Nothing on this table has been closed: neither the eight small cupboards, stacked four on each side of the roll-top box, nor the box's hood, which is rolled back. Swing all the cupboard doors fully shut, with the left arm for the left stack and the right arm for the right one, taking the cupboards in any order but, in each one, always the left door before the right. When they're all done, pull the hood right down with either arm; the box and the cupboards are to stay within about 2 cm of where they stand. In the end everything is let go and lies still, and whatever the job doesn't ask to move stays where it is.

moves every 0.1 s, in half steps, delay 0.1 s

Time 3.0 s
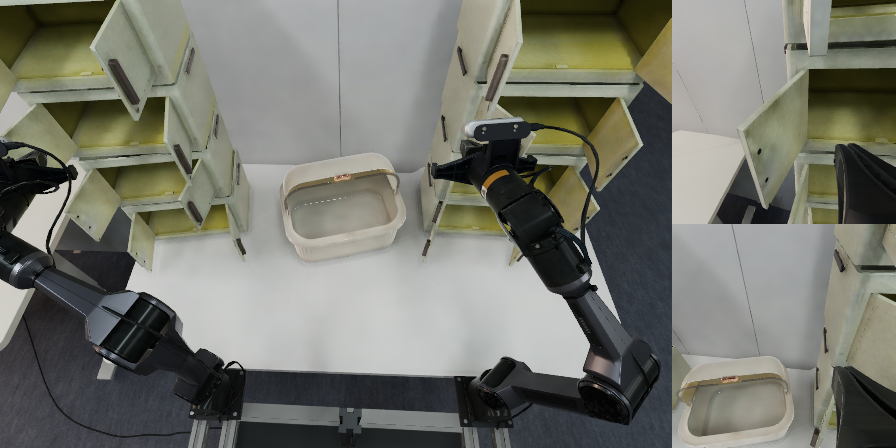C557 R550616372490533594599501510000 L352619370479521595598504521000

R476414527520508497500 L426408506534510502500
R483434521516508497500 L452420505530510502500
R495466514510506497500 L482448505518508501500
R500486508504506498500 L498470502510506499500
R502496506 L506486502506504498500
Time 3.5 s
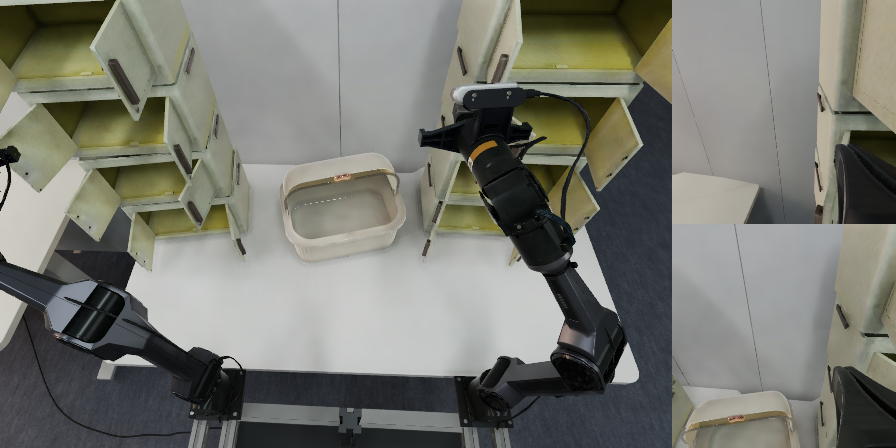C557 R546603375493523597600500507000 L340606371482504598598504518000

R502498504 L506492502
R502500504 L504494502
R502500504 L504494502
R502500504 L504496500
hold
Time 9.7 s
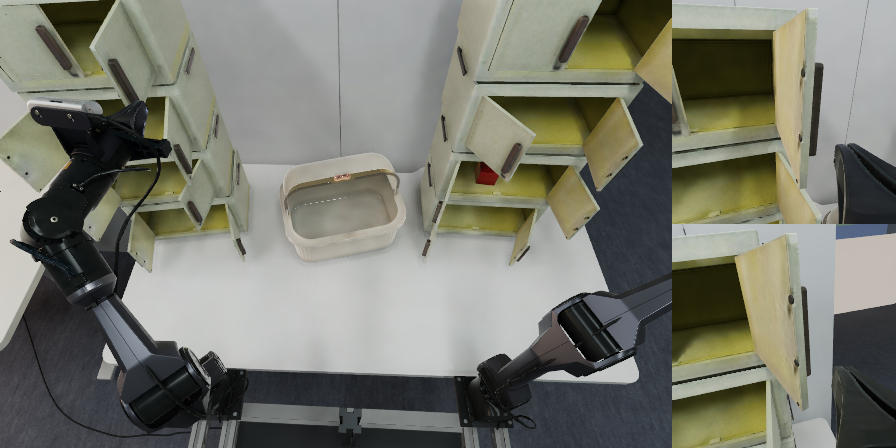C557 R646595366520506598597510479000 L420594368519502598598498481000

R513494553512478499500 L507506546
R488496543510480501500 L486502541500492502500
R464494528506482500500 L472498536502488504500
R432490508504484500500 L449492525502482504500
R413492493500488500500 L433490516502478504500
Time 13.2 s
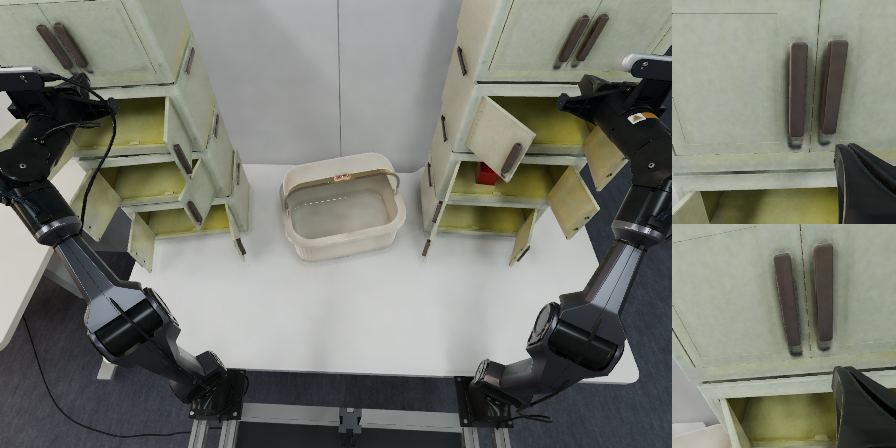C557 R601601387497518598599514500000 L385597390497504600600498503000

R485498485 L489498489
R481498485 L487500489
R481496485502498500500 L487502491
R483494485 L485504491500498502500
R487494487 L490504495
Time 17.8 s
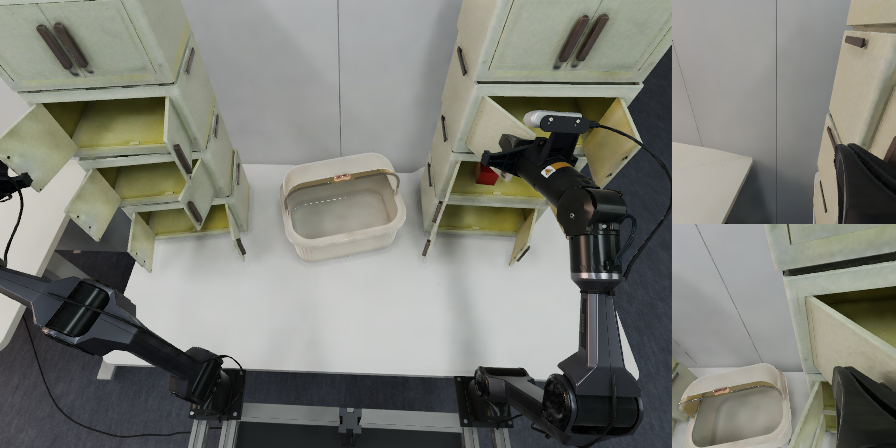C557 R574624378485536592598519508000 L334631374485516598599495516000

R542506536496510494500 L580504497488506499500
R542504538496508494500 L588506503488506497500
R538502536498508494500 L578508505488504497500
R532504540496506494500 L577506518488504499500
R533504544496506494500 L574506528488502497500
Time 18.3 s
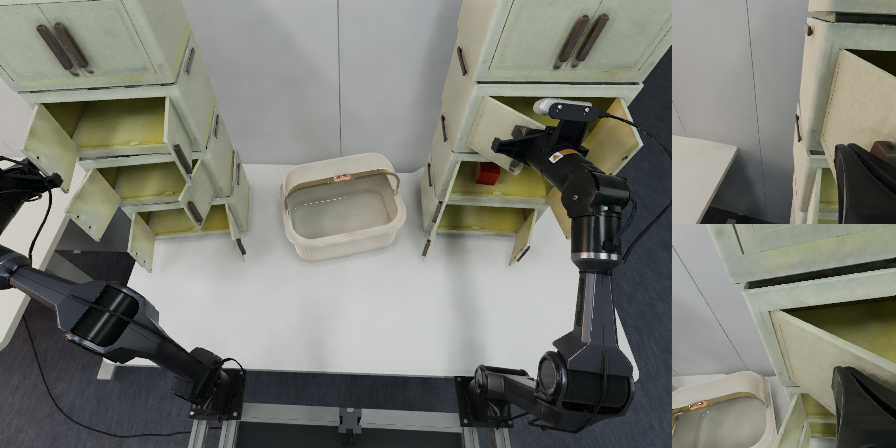C557 R581624384491538592598517503000 L349631375489522597599495513000

R530504540498504494500 L564506528490500497500
R528506540498504496500 L558506539490500497500
R524504543 L557506551490500499500
R520500539 L547504549492500498500
R516500535 L541502558492498500500
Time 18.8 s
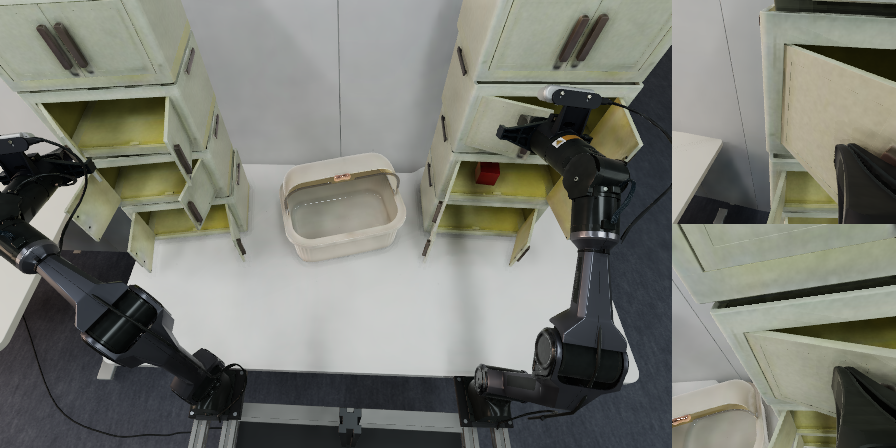C557 R585624392493538592599516501000 L362632384491529595599494511000

R514502535 L536496566494498500500
R512502529 L529492558
R512504527498502496500 L515496559496496500500
R509502525 L506498562
R509502522 L499498552
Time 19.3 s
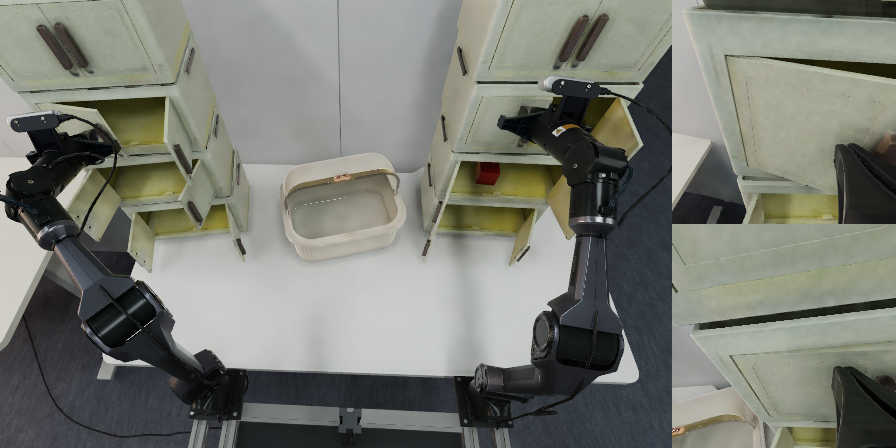C557 R586624397493538592599516501000 L369632395490533594599494512000

R509504516 L496500538
R509506514 L495500522
R509506514 L495498514
R510504505 L498498502498498502500
R512504497 L500498492
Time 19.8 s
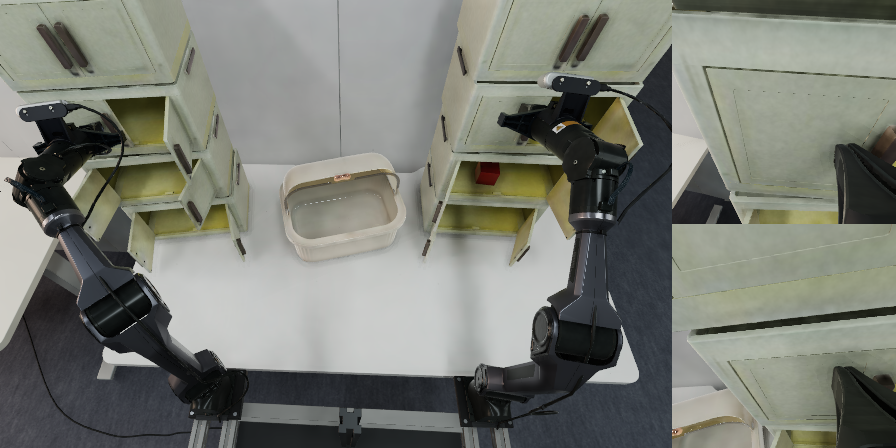C557 R587624397493538592599516501000 L369632398490534593599495513000

R520504473498504498500 L512500467494494502500
R531504448496508496500 L525502442492492504500
R527500448496506496500 L525502444492494504500
R531502442496506496500 L537502448492496502500
R539510440494508496500 L549508451490496501500
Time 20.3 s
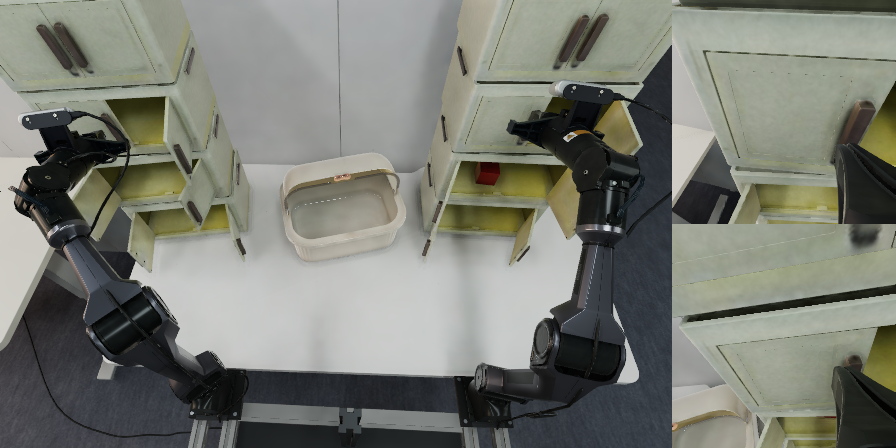C557 R591623390498539592599515496000 L374632390486537592599497516000

R548518433492508496500 L563514446488498501500
R533514452494506496500 L548510463492500500500
R536516456492506494500 L552510467492500500500
R545522453492508494500 L562514466492500498500
R557526445490510495500 L574516460490502499500
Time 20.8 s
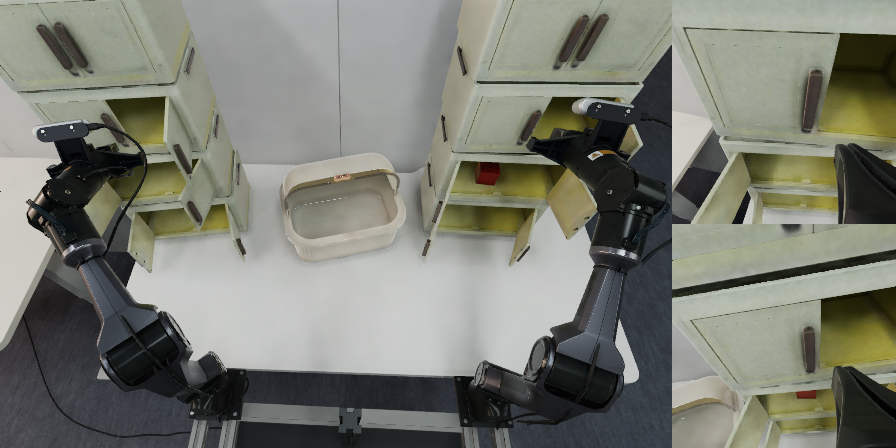C557 R600625379505542591599513489000 L386633381485542590599498517000

R538520460492506496500 L550508471494500500500
R538520462492506496500 L550508471494500500500
R548524457492508496500 L558514467494502500500
R559528449492510496500 L570516462494504500500
R540522464494506498500 L548510471
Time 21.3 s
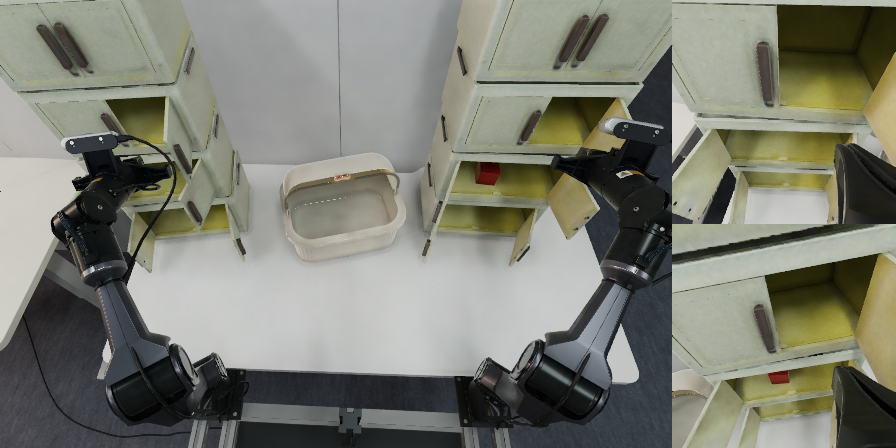C557 R613630369513545588597510480000 L401635373488545588599498514000

R540522466494504498500 L549508473498502500500
R548524465494504498500 L556512471498504498500
R560528458492506496500 L568514464496506498500
R540522470494502498500 L545506475
R547524483494502500500 L547506487500504500500
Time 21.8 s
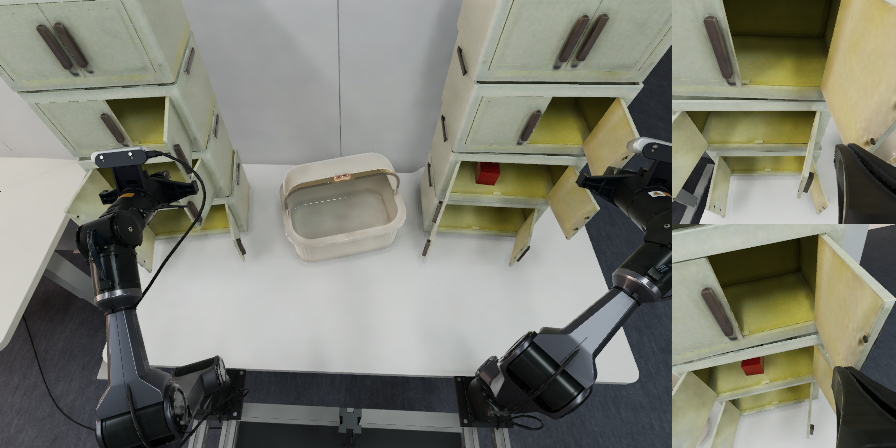C557 R622632362519546587596508475000 L413637367492547588599497510000

R562530492 L558514495500506498500
R562532496494500502500 L554512499500506498500
R561532517496496502500 L546506525504502500500
R558530537498492504500 L545504549506502502500
R548522537500492504500 L537504554506500502500
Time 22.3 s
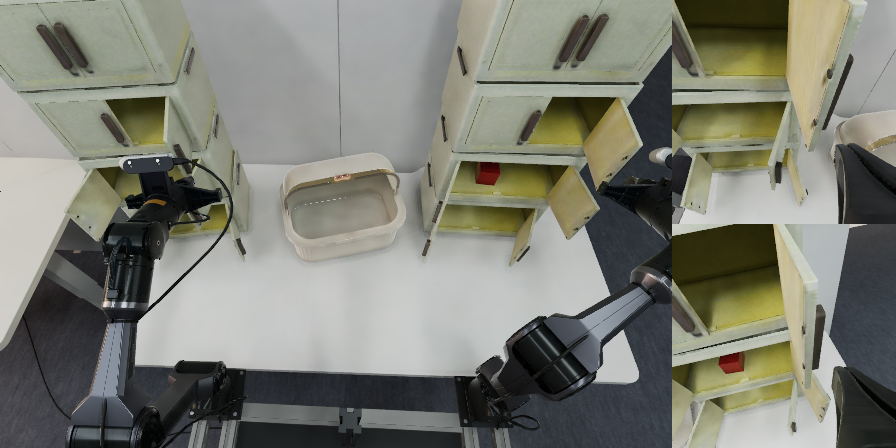C557 R633638363518548586596509475000 L424639368497547588600496505000

R535518546502492504500 L520506563506496506500
R523514555504490502500 L506508574506492508500
R489510547504490502500 L473500552511486509500
R458506532504490502500 L445492527513482511500
R433504522502492502500 L425488512511480511500
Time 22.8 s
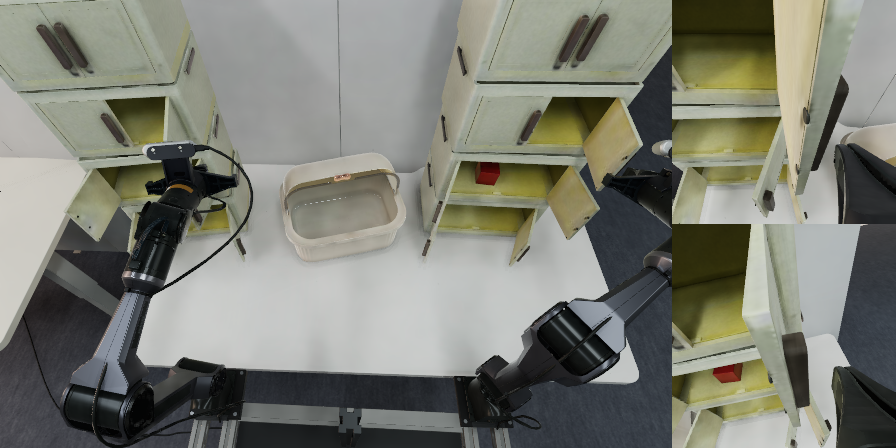C557 R635642372512547587597512480000 L423643378490545589599500512000

R421502519502492502500 L412492507509478512500
R437498514 L428492504509484512500
R443502523502494502500 L433492514509486512500
R444504533 L429492526509486510500
R454504531500496500500 L439492528506488508500
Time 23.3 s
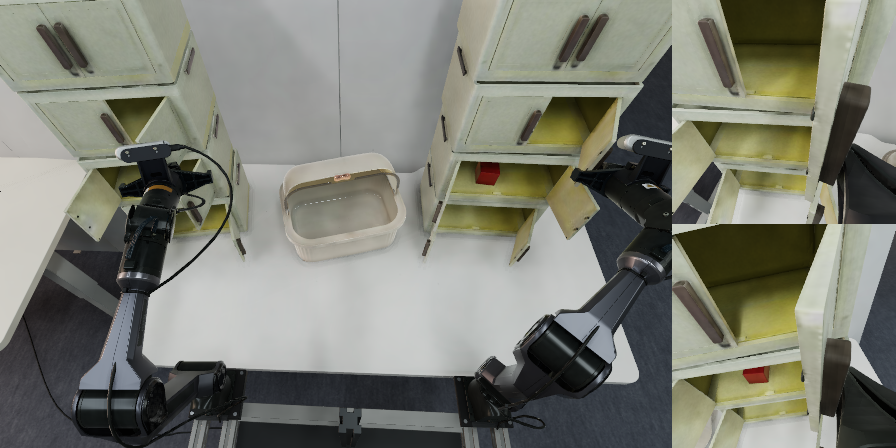C557 R621641377506544589598514486000 L407642380475539588597505525000

R454504539502496500500 L442496541504490508500
R455502549502494500500 L439494552506490508500
R464502544 L449488547508492508500
R471506554502498500500 L455486559508494506500
R478504565504498500500 L458484571510496505500
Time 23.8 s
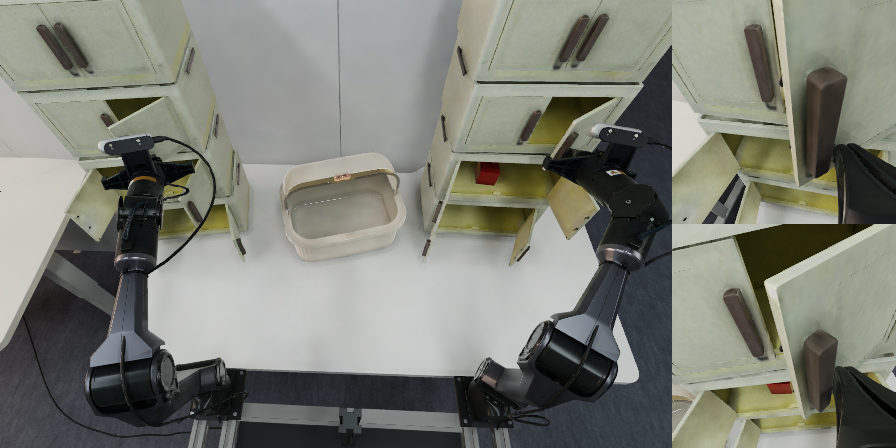C557 R611641385503542591598515490000 L395644387467537587594508532000

R487502555 L467484560508498506500
R495502550 L477486555508500506500
R499500548502500498500 L483484555508500506500
R502500540 L487484549508502504500
R502502532 L490484539506502504500
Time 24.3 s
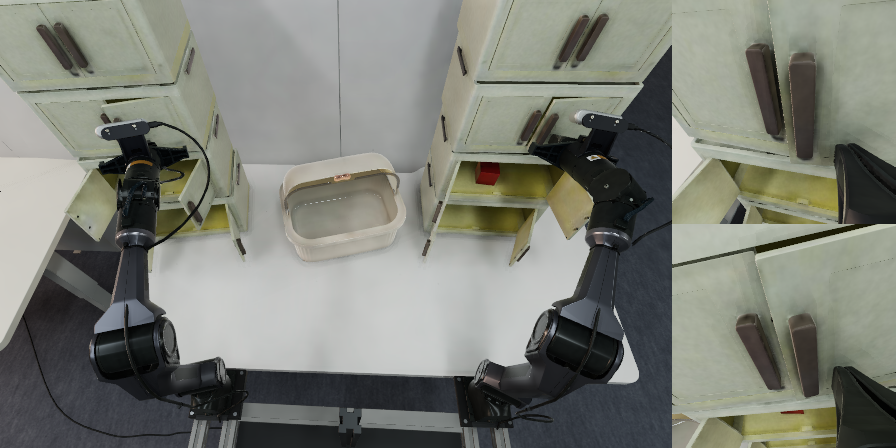C557 R608641396502540592598516491000 L390644398466534587594508534000

R503502520 L493484524506500504500
R505500514 L497486514
R504502504 L498490504
R504504496 L500494494
R499512476500502496500 L494508470506500504500
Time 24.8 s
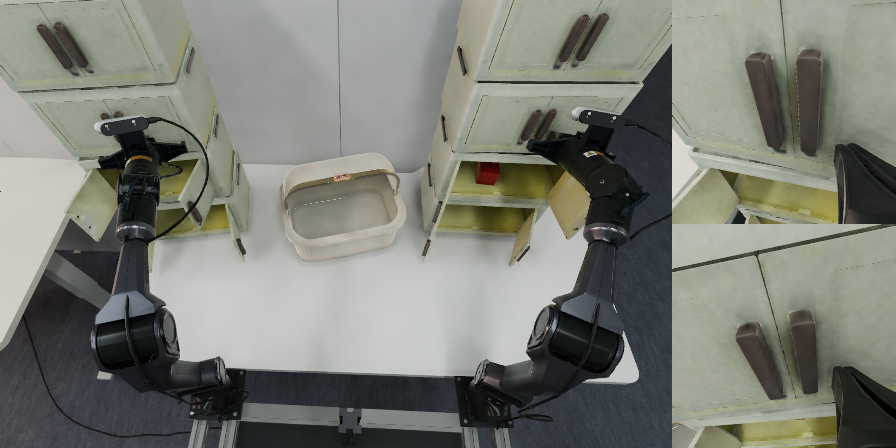C557 R608641396502540592598515491000 L390644399465533588594508534000

R491520456500504496500 L487520445506498506500
R492516458 L485516449506496506500
R478518461 L475520455506496506500
R466524462504502496500 L464528458508494508500
R458530460506500496500 L453538455508492508500
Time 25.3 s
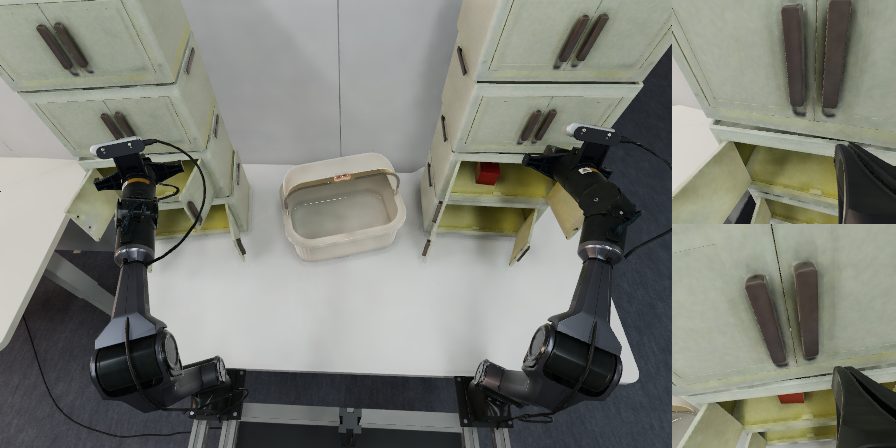C557 R603647387505539592598515489000 L384651387461530587592509539000

R468522472 L468526470506496506500
R467522478504498496500 L466522474506496506500
R461522482506498496500 L465520476508496508500
R457526482506496498500 L461524476508496506500
R465524486504498498500 L467522480506498506500
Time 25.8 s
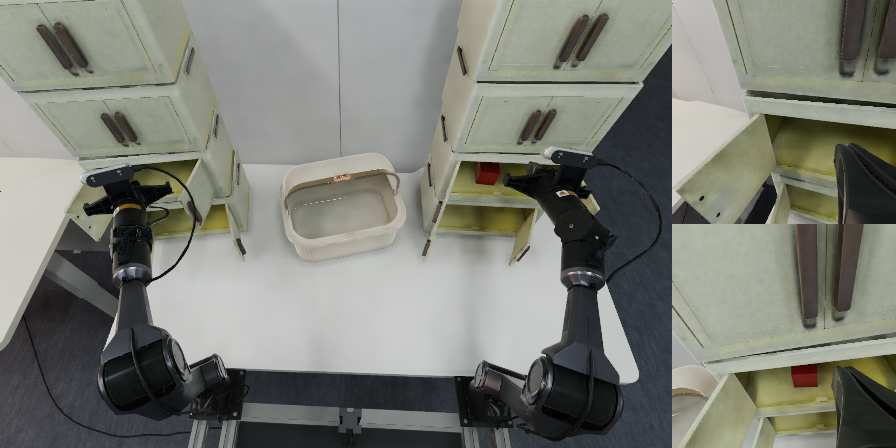C557 R596652383503536593599514491000 L376658381456527586590510543000

R473518488504498496500 L475514485506498506500
R484508493 L486504493504500504500
R488506495 L490502497
R490506495 L490502497
R488508495502498498500 L488506495
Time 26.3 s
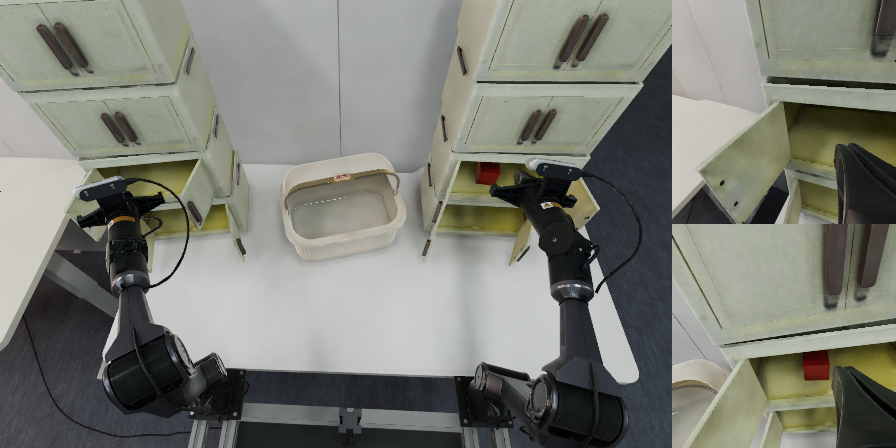C557 R591654381503534594599514492000 L372661378454525585589510545000

R490510495 L490508495502502504500
R490508497 L490508497
R488506497 L490508497
R488506497 L490508499
R494504496 L494508502
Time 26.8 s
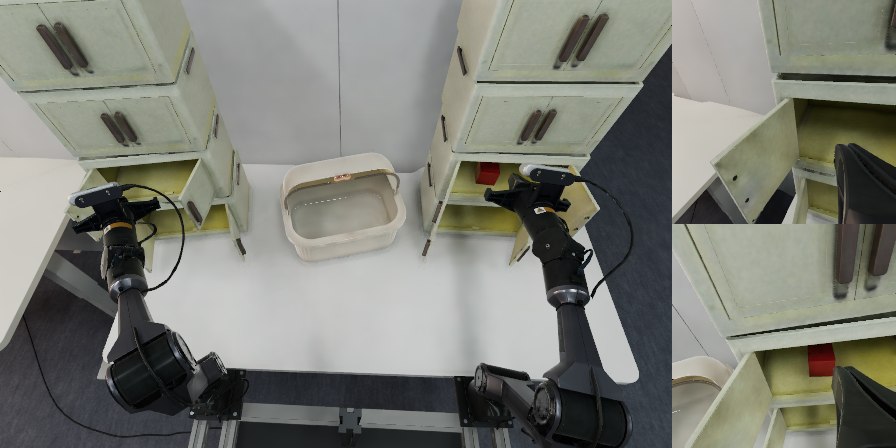C557 R589656380502533594599514493000 L369662376453523585588511546000

L498506504
L500506506
L500506506
L500506506
L500506506
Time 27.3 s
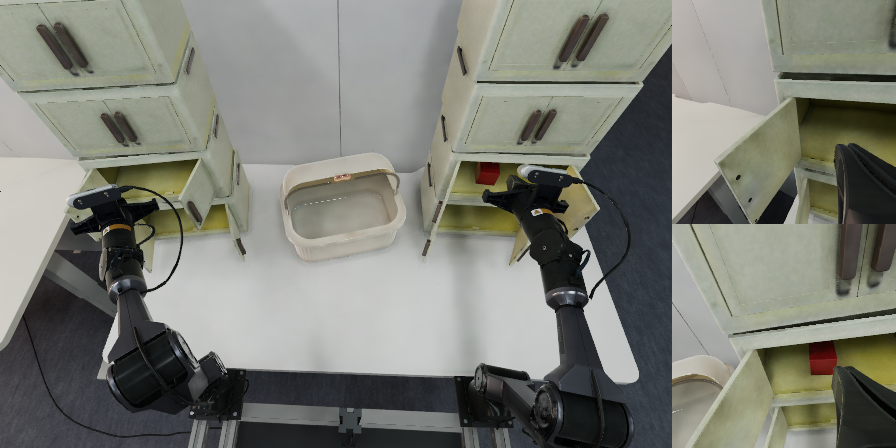C557 R588657380502534594599514493000 L369662376453523585588511546000

L500504504
hold
hold
hold
hold
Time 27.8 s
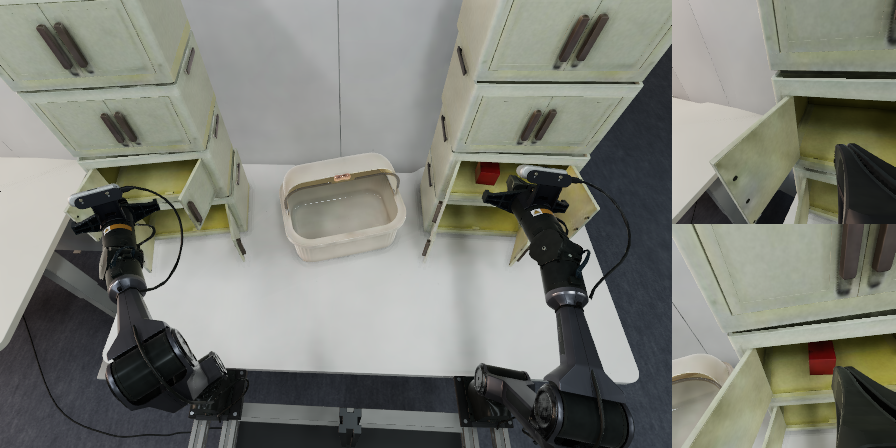C557 R588657380502534594599513493000 L369663376454523586589511545000

hold
R490508497502498500500 L494504496502498502500
R477516491504498500500 L485508491
R459532484508494502500 L473518482502500502500
R445542479510492503500 L462526474504502502500
R445544477510492501500 L464528472
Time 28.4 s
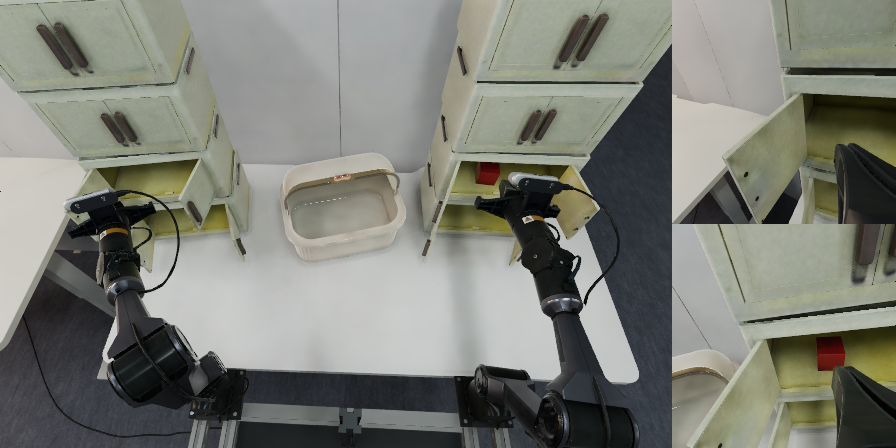C557 R582661377499531595599513497000 L365665374453521586588511546000

R444546475512492501500 L462528470502506502500
R442544475514492503500 L458528466502506502500
R440546473514492503500 L454530465502506502500
R459532480510494503500 L469522476
R459532480510494501500 L462522474502508500500
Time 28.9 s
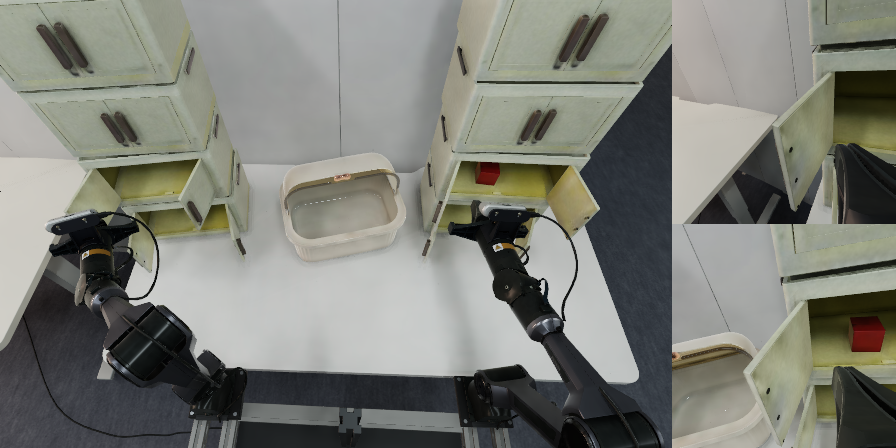C557 R569671372491523597599514506000 L355670366455519587589512544000

R453536477510492503500 L450526469502510500500
R446542473510492505500 L442528465502512500500
R443546477508492506500 L439520481502514502500
R439550481506494506500 L436514498504518502500
R449544487504496504500 L444510505504516502500
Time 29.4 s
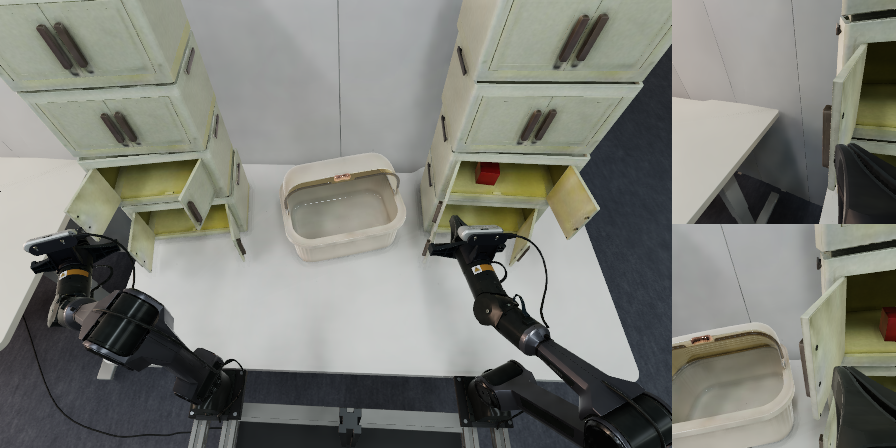C557 R555678366482514597598516515000 L342678361463519591593509536000

R452542509502504502500 L449512525504520502500
R451540527500508500500 L453516547504524502500
R456532533502510500500 L457514553504524502500
R465526552502518498500 L475512550504522500500
R472522570502528498500 L493508546504520500500
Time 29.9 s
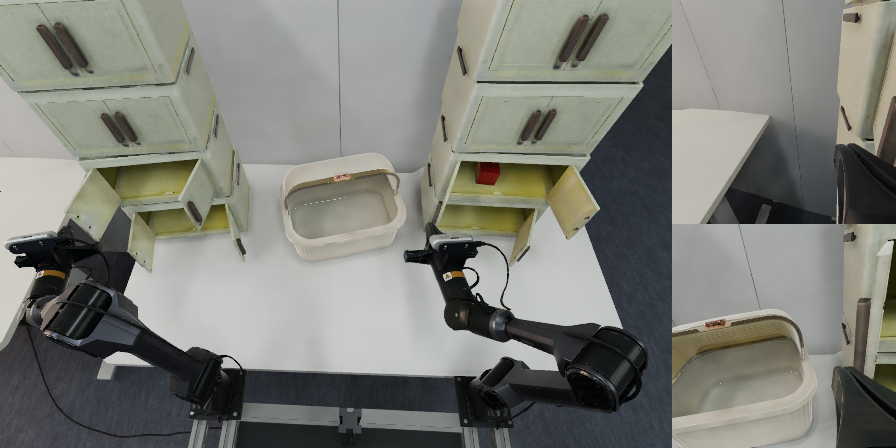C557 R546685370486513598598515512000 L333683368476517595597508523000

R478522569502528498500 L503504544504518502500
R505520552502528496500 L530500526502516502500
R530518532500526494500 L555498511502512502500
R556514507500522492500 L574496504500510502500
R575512488500516492500 L586494503500506502500
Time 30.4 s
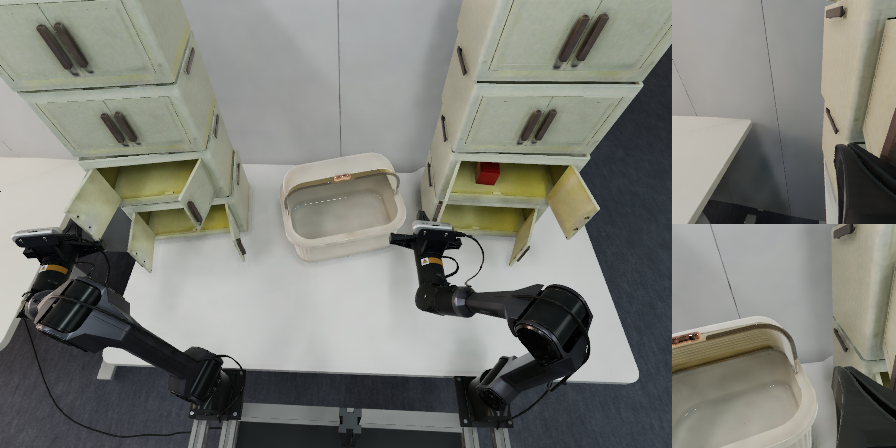C557 R546688379502511599599514496000 L339685372485517597599505514000

R569510482500512494500 L570490504
R575506484500510494500 L567488512504502504500
R580502489502510496500 L565490520
R572502494502508496500 L557490521
R572506506500506496500 L554492531504498502500
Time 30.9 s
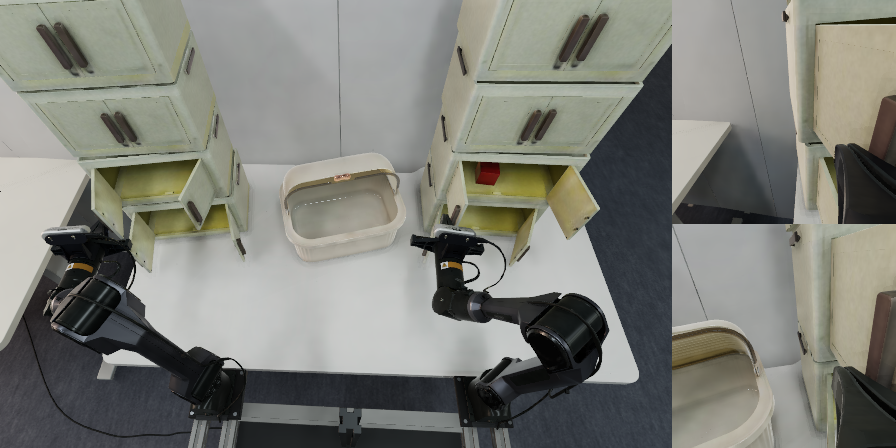C557 R562688376511510599599510488000 L355685375489516598599506510000

R575506518500508494500 L550492539
R565508520500506496500 L542494538
R562508530498506496500 L539494546
R562510540498506494500 L537494552502496502500
R552512541496506494500 L533494548
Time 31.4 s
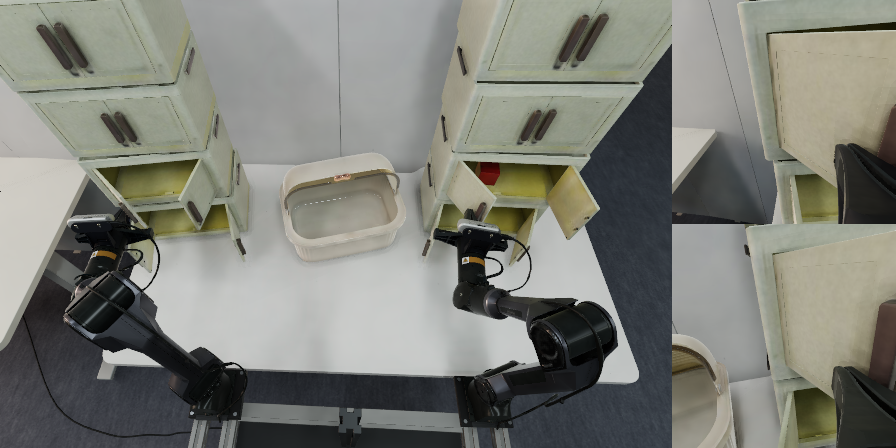C557 R577688381517508598598508482000 L365684384490514598599505509000

R547510553498504496500 L525494553
R546510565498502496500 L519496559502496502500
R538510560 L511496551
R525510557 L503494550502494502500
R519510559496500498500 L497492550502494502500
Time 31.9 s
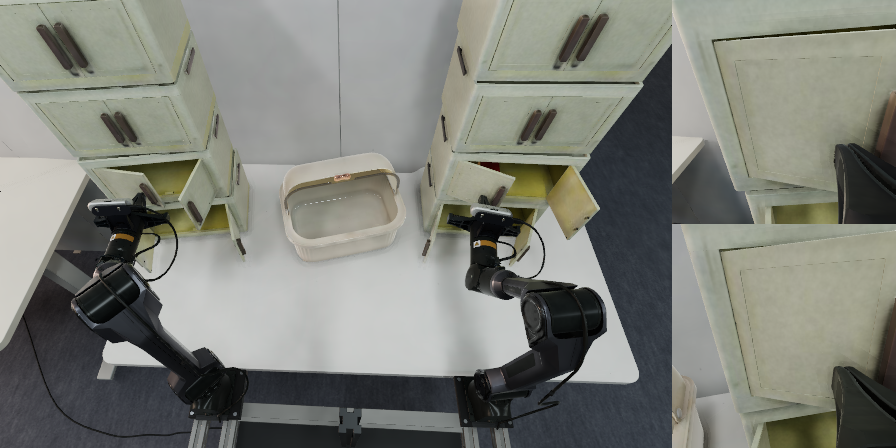C557 R585688392519506598598506480000 L370684394490513599599505509000

R515510549 L494494540502494502500
R512512537 L494494530500494502500
R507512522 L493494516
R507512512 L493494510
R508512498496500498500 L496494502
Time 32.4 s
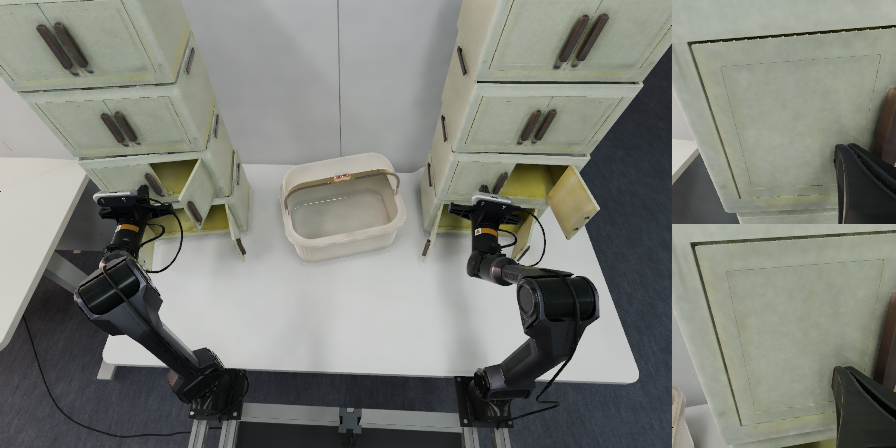C557 R587688398519506598598505480000 L370684399489513599599505511000

R509514489 L498496496
R520516461 L505498480500494502500
R530516436496502498500 L510500463500494502500
R530510434 L512498461500494502500
R540504438500504496500 L522496457502494504500
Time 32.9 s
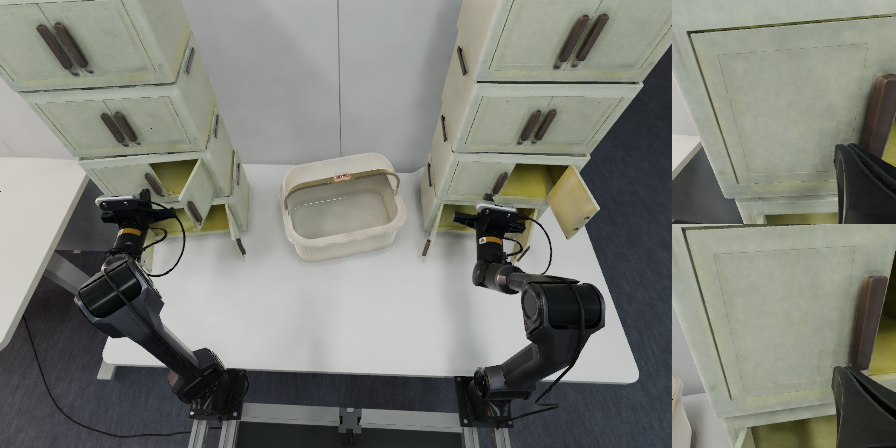C557 R590690390519509598598504480000 L372686395488515598599505512000

R551504439500506496500 L531494450504494504500
R560506436500508496500 L537496444504494502500
R545504453500506496500 L528492458
R547504455500506496500 L532492462
R557504455500508496500 L540494462
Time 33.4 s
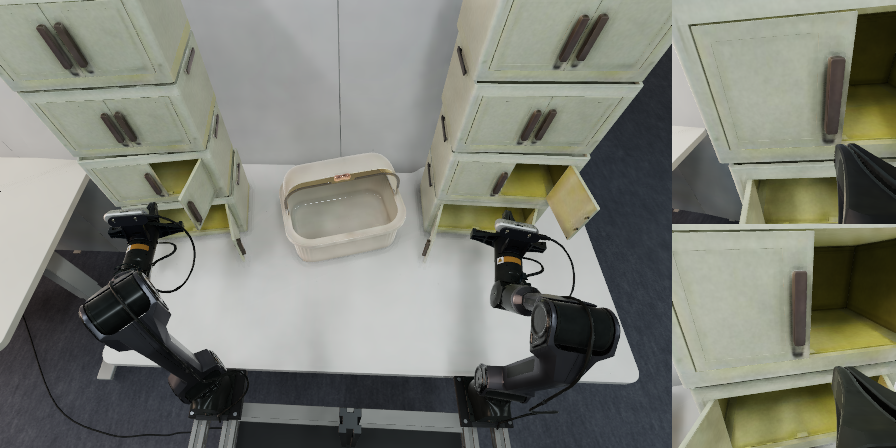C557 R600690379524508597597501476000 L379687385485514598599506514000

R569504446498510496500 L549498455
R552504461498508496500 L538496468
R552504461498508496500 L542496468
R560506458498508496500 L550496463
R569504452498510496500 L558500459
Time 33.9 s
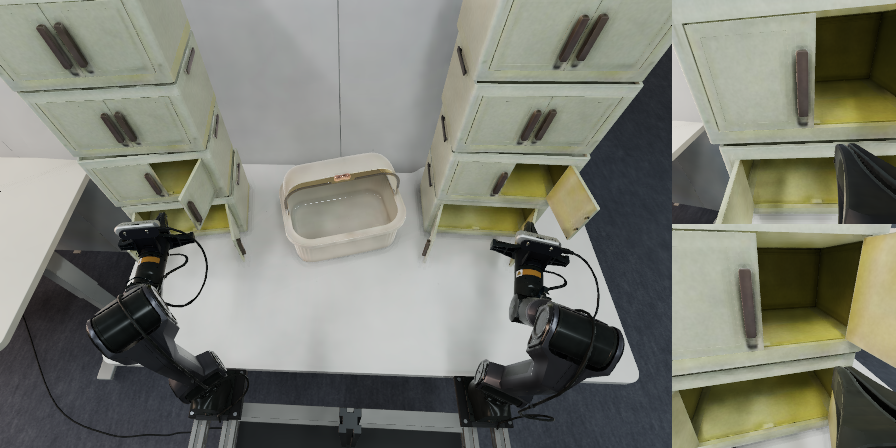C557 R613691370530508595595498470000 L388688377485514598599505515000

R571502452498510496500 L562502458504502502500
R573500454496508496500 L564500458
R572500458496508498500 L564500460504504502500
R577496474498502498500 L565500472504506502500
R583492485498498498500 L563500482502508500500
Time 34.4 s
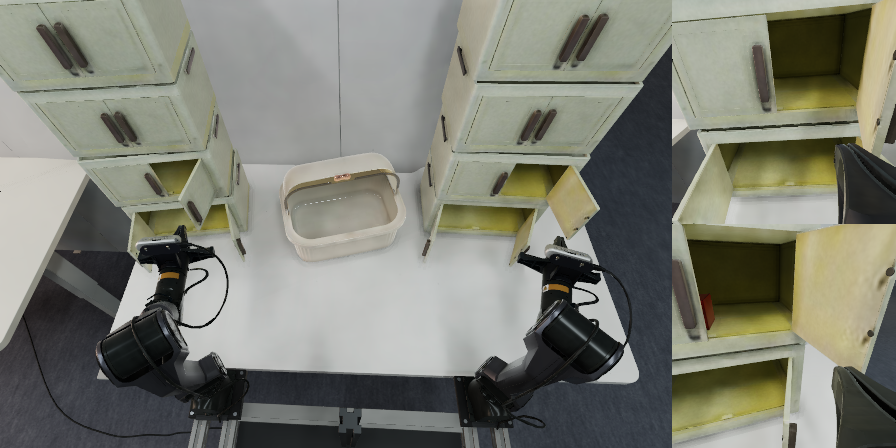C557 R628691361537510593593495464000 L402690370488513598599505511000

R578494494 L554498491502508500500
R569498518498490500500 L546496505502508500500
R565500542498484500500 L545502519500508500500
R557500547498484500500 L539502524498506500500
R535500548498482500500 L524502541
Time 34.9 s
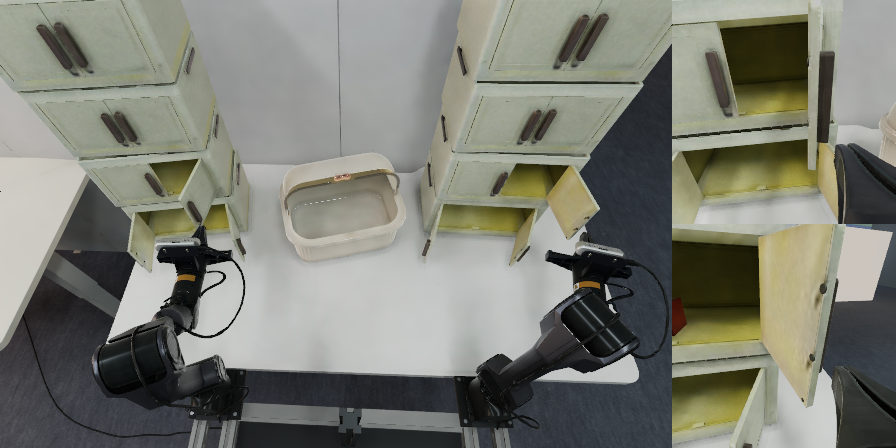C557 R641689366528509595596493472000 L414689371496512599600505503000

R515504547498482502500 L513496555498502500500
R476508531498484504500 L491496553498496500500
R443510513498488504500 L472498542496492502500
R448510501498492502500 L473500526496492502500
R440506501498494502500 L459500522496488502500
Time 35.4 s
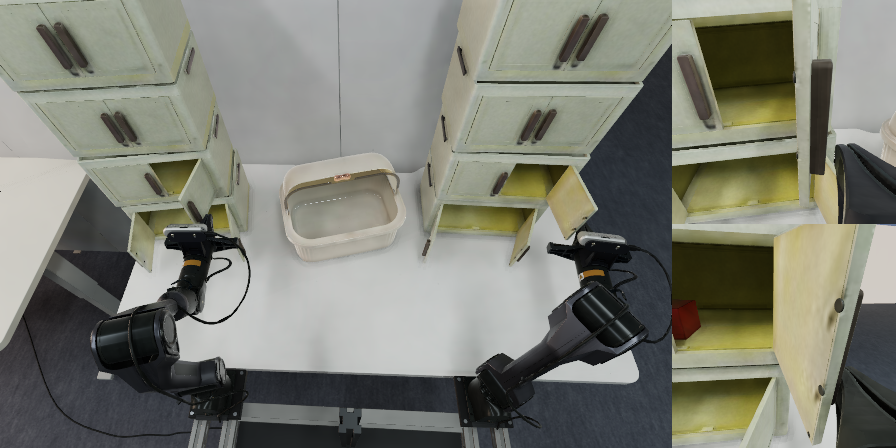C557 R636690371518511598598495483000 L413689379496513599600505504000

R432502504500496500500 L443500523498486502500
R438500506 L443500523498486502500
R441502515500498500500 L444498529498488504500
R441504527500498502500 L446498537498490504500
R451506527 L454498533496492504500
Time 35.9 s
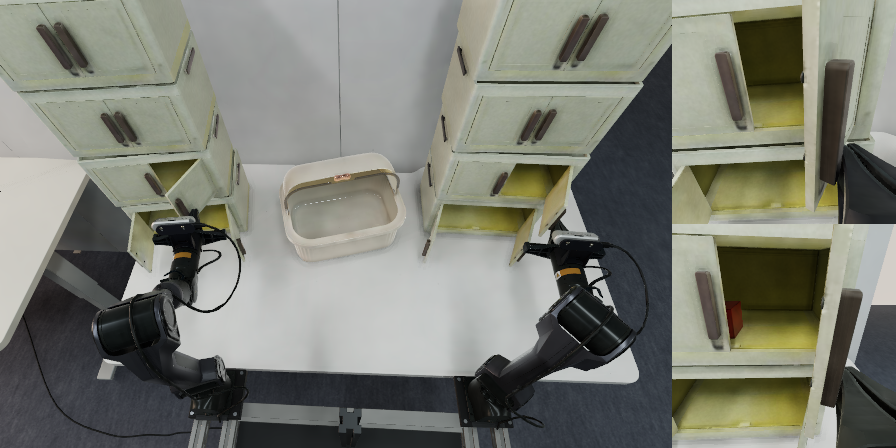C557 R622689374512510599599496489000 L402689384486514598599506513000

R456506537500498502500 L456498539496494502500
R457506549500498502500 L457498547496494502500
R467506546 L462498542
R473508558498500500500 L469498546
R480508569498500500500 L473498550498496500500
